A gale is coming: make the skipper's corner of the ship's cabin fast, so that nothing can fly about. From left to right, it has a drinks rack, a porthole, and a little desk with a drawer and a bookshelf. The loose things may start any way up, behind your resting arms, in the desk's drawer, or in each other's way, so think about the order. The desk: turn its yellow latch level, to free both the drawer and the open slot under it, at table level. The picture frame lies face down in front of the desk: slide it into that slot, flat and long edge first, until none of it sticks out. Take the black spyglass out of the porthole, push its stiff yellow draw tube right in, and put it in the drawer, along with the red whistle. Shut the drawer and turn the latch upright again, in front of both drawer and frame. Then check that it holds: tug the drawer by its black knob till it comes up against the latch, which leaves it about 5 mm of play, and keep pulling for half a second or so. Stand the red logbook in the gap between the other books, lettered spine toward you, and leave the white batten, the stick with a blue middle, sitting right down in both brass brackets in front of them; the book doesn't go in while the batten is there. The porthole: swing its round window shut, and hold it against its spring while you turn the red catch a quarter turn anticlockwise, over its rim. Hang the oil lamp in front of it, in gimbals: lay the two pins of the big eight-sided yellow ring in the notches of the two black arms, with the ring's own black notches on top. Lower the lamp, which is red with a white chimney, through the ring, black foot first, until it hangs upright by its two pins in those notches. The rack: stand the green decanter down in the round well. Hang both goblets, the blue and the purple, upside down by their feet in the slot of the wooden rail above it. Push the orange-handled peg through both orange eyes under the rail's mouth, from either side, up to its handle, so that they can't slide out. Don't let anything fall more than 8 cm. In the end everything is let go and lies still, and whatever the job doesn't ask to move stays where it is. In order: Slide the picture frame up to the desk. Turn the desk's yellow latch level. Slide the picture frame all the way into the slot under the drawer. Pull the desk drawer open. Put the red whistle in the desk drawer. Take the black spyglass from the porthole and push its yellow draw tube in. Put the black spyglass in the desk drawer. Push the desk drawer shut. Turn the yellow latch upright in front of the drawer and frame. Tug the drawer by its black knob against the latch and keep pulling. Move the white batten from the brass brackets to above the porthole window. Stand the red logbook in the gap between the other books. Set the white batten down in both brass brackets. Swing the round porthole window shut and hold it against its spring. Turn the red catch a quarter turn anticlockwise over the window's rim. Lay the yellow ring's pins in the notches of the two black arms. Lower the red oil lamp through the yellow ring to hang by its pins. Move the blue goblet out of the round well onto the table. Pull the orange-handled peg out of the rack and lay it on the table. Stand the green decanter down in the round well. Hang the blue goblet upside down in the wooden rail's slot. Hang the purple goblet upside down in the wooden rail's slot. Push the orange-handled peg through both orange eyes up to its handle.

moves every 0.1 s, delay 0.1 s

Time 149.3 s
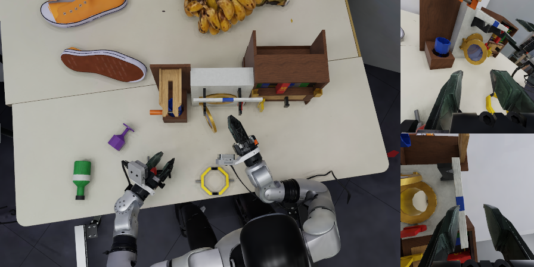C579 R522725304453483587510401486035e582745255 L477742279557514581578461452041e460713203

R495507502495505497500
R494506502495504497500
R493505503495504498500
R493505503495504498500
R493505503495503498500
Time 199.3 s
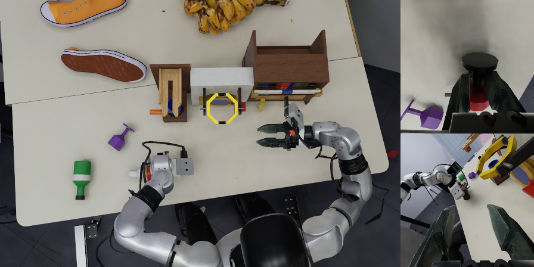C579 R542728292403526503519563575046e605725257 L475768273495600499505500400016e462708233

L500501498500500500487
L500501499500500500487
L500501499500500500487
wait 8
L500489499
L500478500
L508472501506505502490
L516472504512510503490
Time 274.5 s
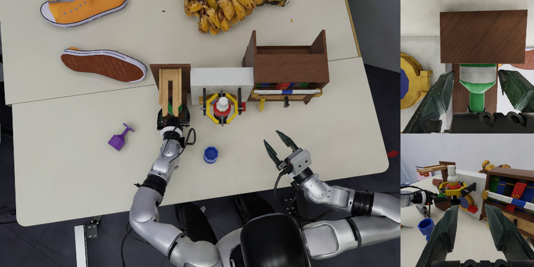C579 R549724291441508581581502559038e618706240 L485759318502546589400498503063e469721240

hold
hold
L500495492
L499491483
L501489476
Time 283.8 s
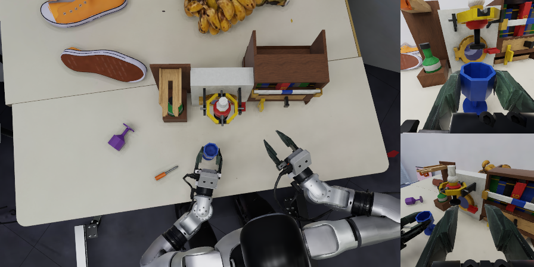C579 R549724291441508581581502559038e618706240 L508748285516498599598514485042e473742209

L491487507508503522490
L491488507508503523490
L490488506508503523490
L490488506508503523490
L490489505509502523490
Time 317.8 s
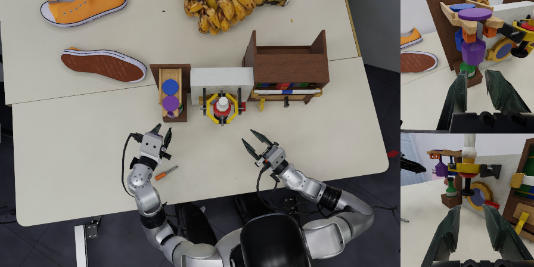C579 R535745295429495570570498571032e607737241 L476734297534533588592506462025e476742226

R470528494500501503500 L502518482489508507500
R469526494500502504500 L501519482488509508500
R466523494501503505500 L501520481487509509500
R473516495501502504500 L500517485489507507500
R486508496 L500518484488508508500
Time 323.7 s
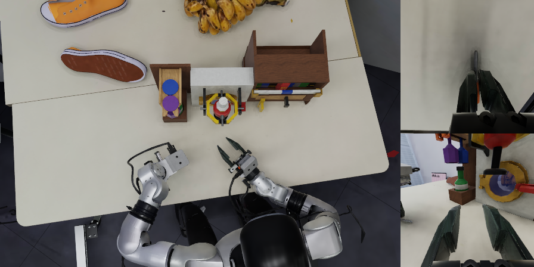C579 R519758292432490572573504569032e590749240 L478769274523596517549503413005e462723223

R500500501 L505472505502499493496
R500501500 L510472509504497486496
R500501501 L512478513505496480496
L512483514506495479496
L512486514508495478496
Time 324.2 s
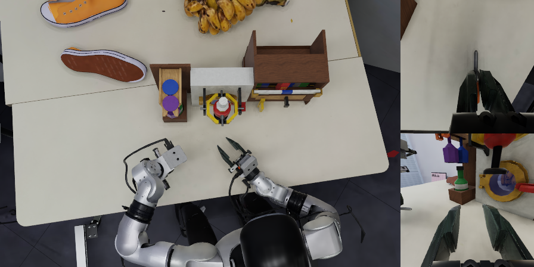C579 R519758292432490573573504569032e590749240 L480760276536591520552498415005e462722223

L511487514509494479496
L510487515510493479496
L510486516510492480496
L509486516510491480496
L509487516510491481496
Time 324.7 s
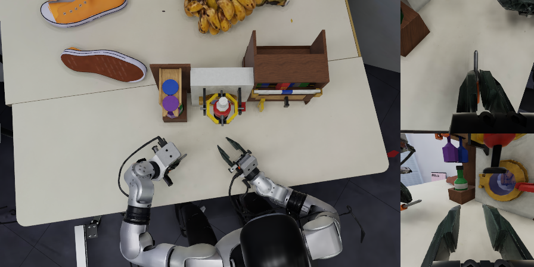C579 R520758292432490573573504569032e590749240 L485758280559573534558490420005e464728220

L508487515510490481496
L508487514510490481496
L508487514510489481496
L507487515510489482496
L507487515509488482496
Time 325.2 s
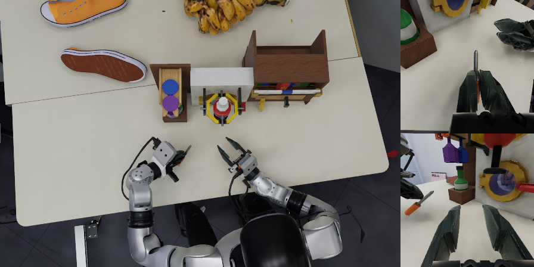C579 R519758292432490573573504569032e590749240 L489757285570549552567481428005e468736218

L507487514508487482496
L508488514508487482496
L509487514508487483496
L510486514508487483496
L510486514507487483496
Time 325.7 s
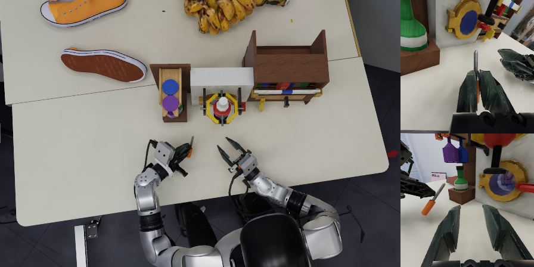C579 R519758292432490573573504569032e590749240 L493756290567526570574469440005e476744216

L510486515506487483496
L511486515505487484496
L513486516504487484496
L514485515504488485496
L511487511504491489496
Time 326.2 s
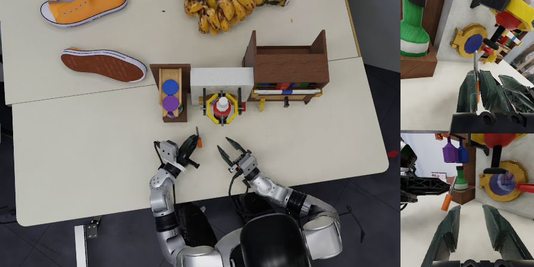C579 R519758292432490573573504569032e590749240 L498754296554507584576453455005e486750216

L509488509503494492496
L509490508503497494496
L511489507503498495496
L510489507503499496496
L511491506502499496496
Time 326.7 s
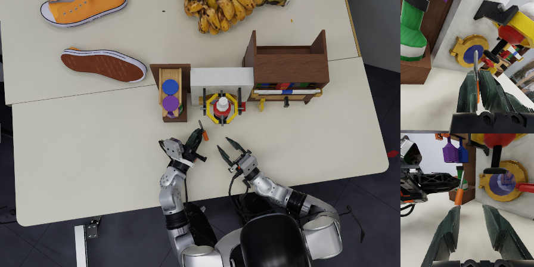C579 R519758292432490573573504569032e590749240 L501753300545500589575446462005e493753218

L511490506503499496496
L512490505503499496496
L511490505503500496496
L509491503503501498496
L507492501503502499496
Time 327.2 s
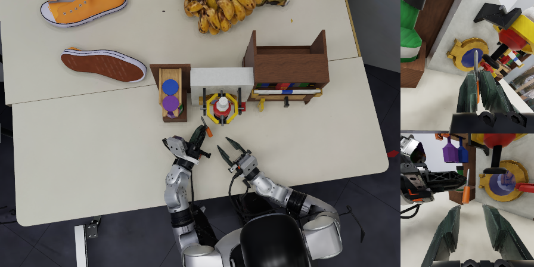C579 R519758292432490573573504569032e590749240 L503751302542498591574443465005e496753219

L507494500502502499496
L507494500
L507494500
L506494500
L504495500
L502496500
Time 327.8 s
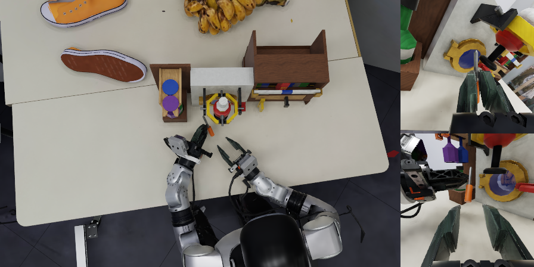C579 R519758292432490573573504569032e590749240 L504750303543496590573443463005e496753219

L500498500
hold
hold
hold
R492498506497502504500
R485496510495503507500
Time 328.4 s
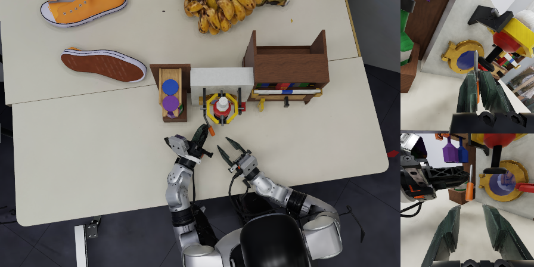C579 R519758293432490573573504569032e589750240 L505750303543495590573443462005e496753220

R486497512494503507500
R491501512496503503500
R492502511
R493502510
R495502508
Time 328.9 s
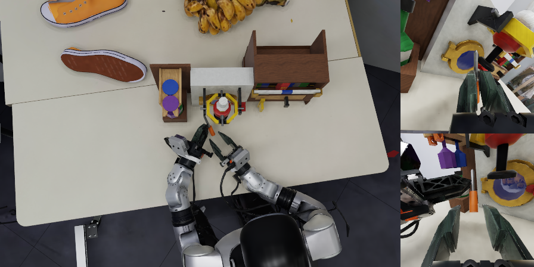C579 R513756297435488575574513566032e583751242 L505750303543495590573443462005e496753220

R497501505
R496501505
R495500505
R494500507
R495500506
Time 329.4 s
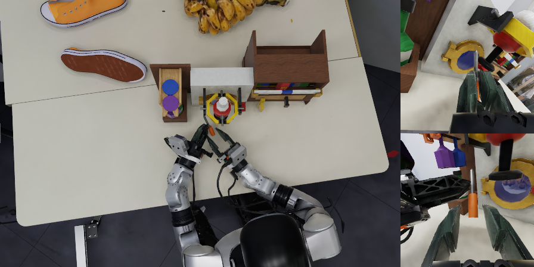C579 R511756300435489576574513566032e580751244 L505750303543495590573443462005e496753220

R497501504
R499501502
R499501501499500500468
R499500500499500500468
R499500500500500500482
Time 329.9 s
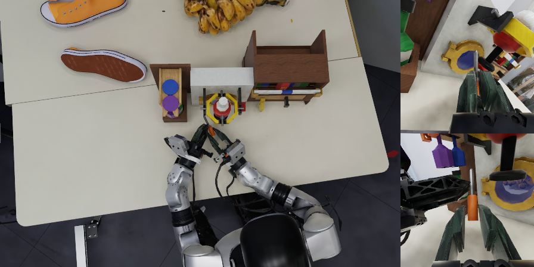C579 R511756301436489576575513565016e579751245 L504750303543495590573443462005e496753220

R498499499500499500488
R499499500500499500488
R499500499500499500488
R499500499
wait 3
L501500500500500500518
L501500500500500500518
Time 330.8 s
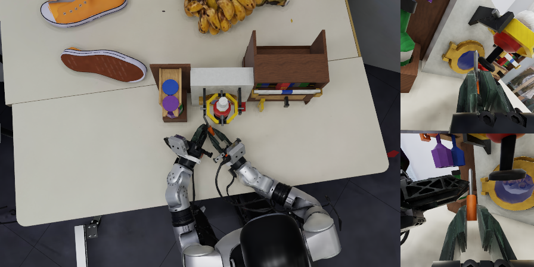C579 R510756301435489576574513565013e579750245 L504750303543495590573443463007e496753220

L500500500500500500513
hold
hold
hold
hold
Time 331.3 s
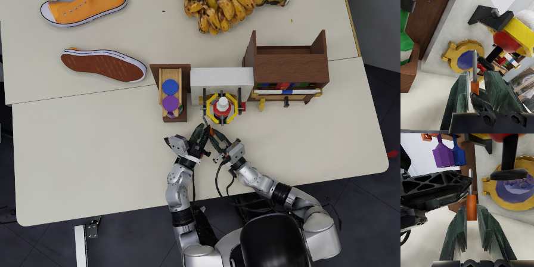C579 R510756301435489575574513566013e579750245 L505750303543495590573443462021e496753219

L495501490
L490502481
L486501473
L485499471
L490498481
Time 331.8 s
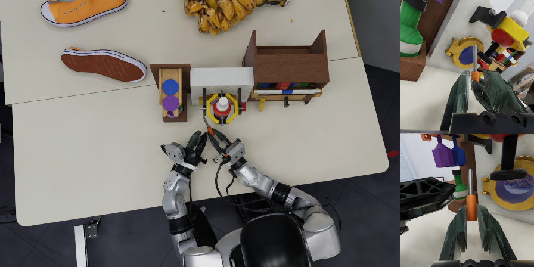C579 R510756301435489575574513566013e579750245 L501751296543496590573442463021e495754214

L495497492
R503490493507498499490 L498498498
R507480485514496498490 L498500498
R507473479519493496490 L498500499
R505472478519491495490 L498501499
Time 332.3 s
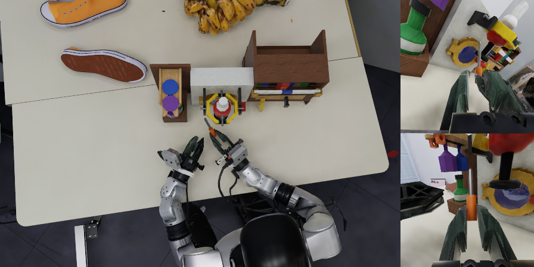C579 R512752299433484572573506569013e582750245 L500750293543495590572443462021e494753211

R504473480519491493490 L498502499
R503474482519491492490 L499501499
R502477485518492490490
R501477487518493489490
R501478489517494487490
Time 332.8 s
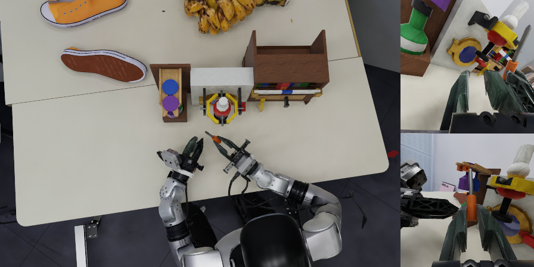C579 R514741291422474556562477575013e592746248 L500750293543495590573443462021e494753210

R501479491516495486490
R501480494516496485490
R501480496516497484490
R501481499515499484490
R501482501514500483490
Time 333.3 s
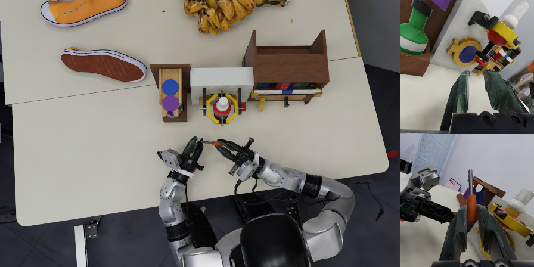C579 R514733287412480543547447571013e598738253 L500750293543495590573443462021e494753210

R501484503514501482490
R501484505514502482490
R501486508513504482490
R501487511512505481490
R501488514511508481490
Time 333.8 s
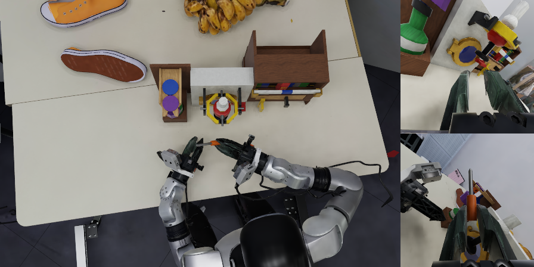C579 R513726287408496539528424558013e600729260 L500750293543495590573443462021e494753210

R501489517510509481490
R500492522508512481490
R500496525506513481490
R499500532503516482490
R499503535501516484490
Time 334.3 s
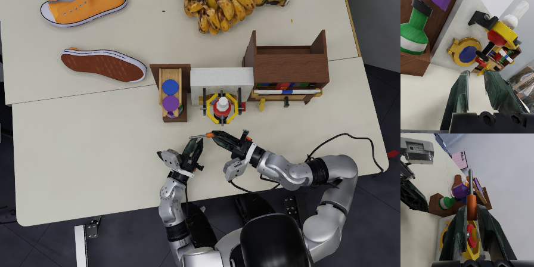C579 R511721292414515549510411544013e593721269 L500750293543495590573443462021e494753210

R501504533500515489490
R502504530500512493490
R500503525499510496490
R499500523500508498490
R499498521500507499490
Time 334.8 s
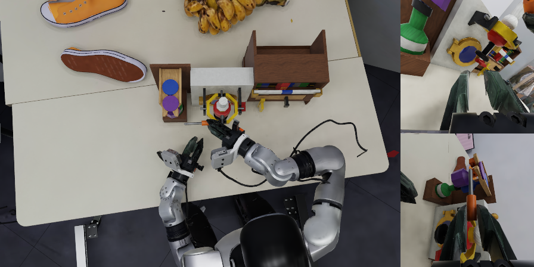C579 R508724300424528559502411545013e583716274 L500750293543495590573443462021e494753210

R500497519500507499490
R499495516500506500490
R500496516500506500490
R501496517501506500490
R501495515501505500490
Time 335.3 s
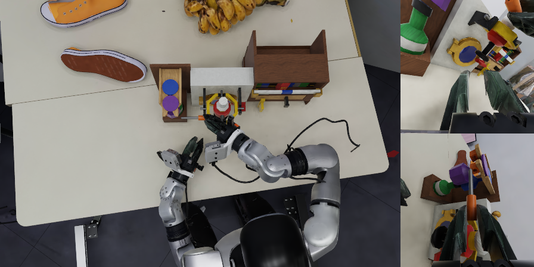C579 R506726304428531561501411547013e580716274 L500750293543495590573443462021e494753210

R503494513501504500490
R503492510502503501490
R503492508502503502490
R503491508502503502490
R503491509502503502490
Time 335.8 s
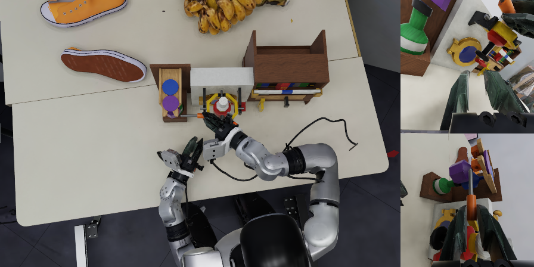C579 R505727306429533562500412547013e579715275 L500750293543495590573443462021e494753210

R503492507501503502490
R502494505
R501496503
R500498501
hold
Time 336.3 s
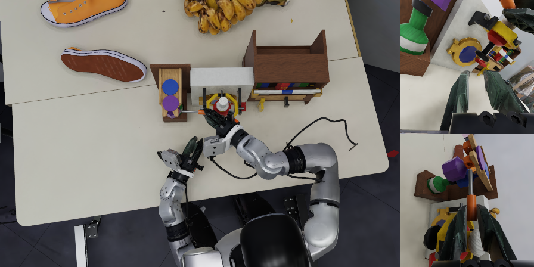C579 R506725308430531564503411546013e578715275 L500750293543495590573443462021e494753210

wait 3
R499501500500502499490
R497501499500503498490
R497501500501505498490
R498503501500506497490
R500504502500505498490
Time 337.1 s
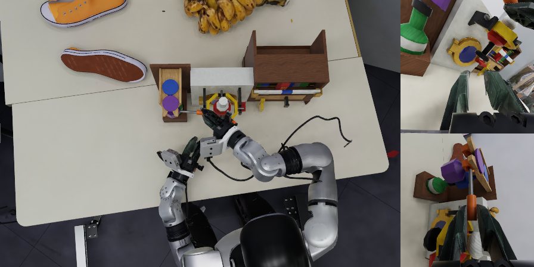C579 R504724307432532567503411546013e575715275 L500750293543495590573443462021e494753210

R502503502500503498490
R502503501
R501503500
R501502500
R500502500
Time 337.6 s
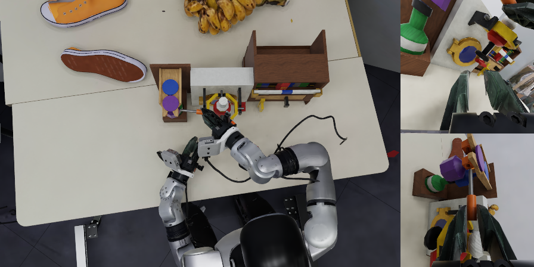C579 R505725307435532569504411545013e573714275 L500750293543495590573443462021e494753210

hold
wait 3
R499501500
R498501500
R496501500
R494500499
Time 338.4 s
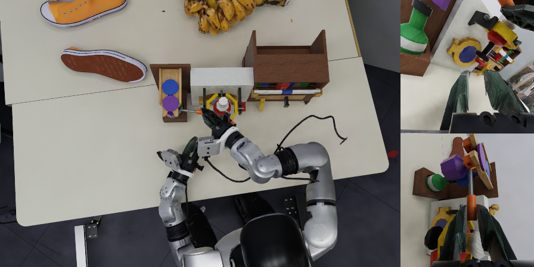C579 R504725308436533569503411545013e573714275 L500750293543495590573443462021e494753210

R493500500
R491500499
R489499497
R488499496
R489499496
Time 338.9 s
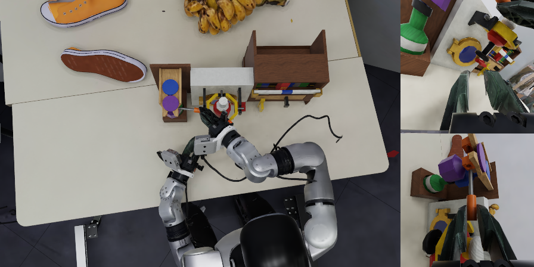C579 R503726309437533571504411545013e571714275 L500750293543495590573443462021e494753210

R489500496
R488500496
R488500495
R488500495
R488500495
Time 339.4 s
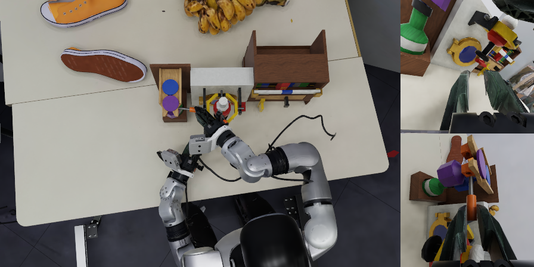C579 R500725309438533571504411545013e567714275 L500750293543495590573443462021e494753210

R488499495500497501490
R487499495500497501490
R486499494500497501490
R487499494500497501490
R486499494500497501490
